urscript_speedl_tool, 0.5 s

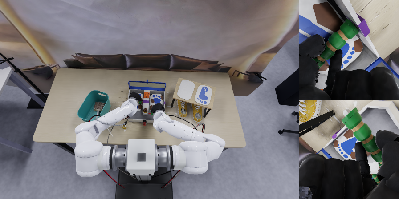R 76 1163 532, 10 100 0, -6 0 -100, 21, tips -40 -132 195, -19 -154 192, -42 -128 96, -29 -131 86, -8 -124 84. L -108 1236 671, 0 100 0, 5 0 100, 21, tips -11 139 198, -9 162 183, -28 134 93, -16 135 89, 2 128 78. Camera 1279, 1 87 49, 100 -1 0

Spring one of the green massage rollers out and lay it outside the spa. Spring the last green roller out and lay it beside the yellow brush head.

speedl(in_tool([-0.016, 0.100, 0.057, 0.00, -0.06, -0.01]), a=5) # right
rq_move(255) # right
set_thumb([0.000, 0.000, 0.000]) # right
set_index([0.000, 0.000, 0.000]) # right
set_middle([0.000, 0.000, 0.000]) # right
set_ring([0.000, 0.000, 0.000]) # right
set_little([0.000, 0.000, 0.000]) # right
speedl(in_tool([0.000, 0.000, 0.000, 0.00, 0.00, 0.00]), a=5) # left
rq_move(255) # left
set_thumb([0.000, 0.000, 0.000]) # left
set_index([0.000, 0.000, 0.000]) # left
set_middle([0.000, 0.000, 0.000]) # left
set_ring([0.000, 0.000, 0.000]) # left
set_little([0.000, 0.000, 0.000]) # left
